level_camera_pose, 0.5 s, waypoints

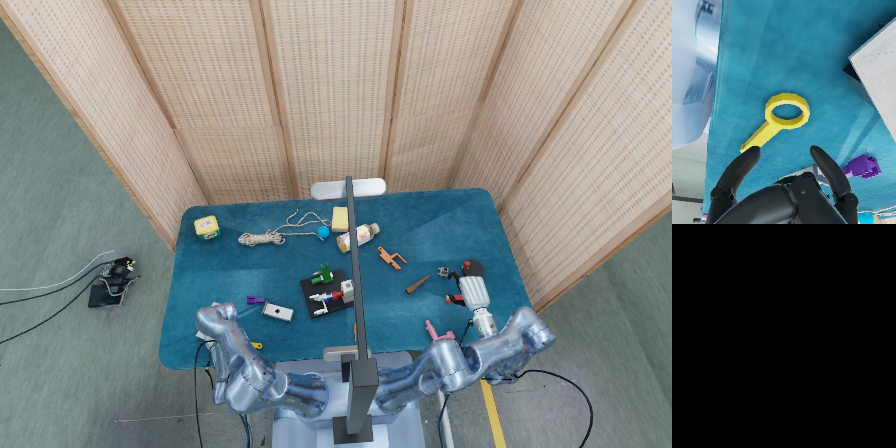R 371 1212 523, -73 60 32, -5 -52 85, 49, tips -35 94 119, -52 131 136, -52 87 95, -55 85 65, -70 83 53. L -382 1354 395, 43 88 19, -45 3 89, 44, tips 24 96 122, 45 127 140, 38 76 82, 48 74 63, 62 70 51. Camera 1406, -1 84 54, 100 1 0
R593803381427560532495448585049t500500500i500500500m500500500r500500500l500500500 L404839349543588519455503589044t500500500i500500500m500500500r500500500l500500500

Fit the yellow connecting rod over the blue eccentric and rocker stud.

R593803381427560532495448585054t500500499 L405840350549587511478500598040
